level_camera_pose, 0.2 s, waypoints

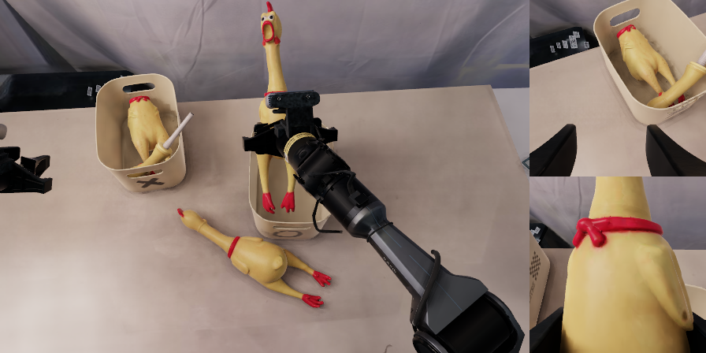R 29 642 418, -22 63 74, 97 12 19, 69. L -398 603 331, 13 71 70, 96 9 -26, 48. Camera 905, 0 90 44, 100 0 0
R507661355478563574597512519069 L400651333513571570596509474048

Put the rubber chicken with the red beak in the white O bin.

R509660358479560577598511518028 L400651333513571570596509474049
